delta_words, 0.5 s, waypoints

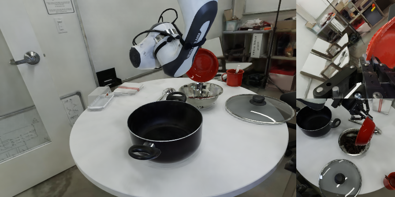R 180 171 803, 71 18 68, 41 68 -60, 5. Camera 400, -5 42 91, 99 12 0

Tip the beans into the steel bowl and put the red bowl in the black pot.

R left 37 up 17 near 62 tipnear 34 ccw 6 tipleft 20 close 5
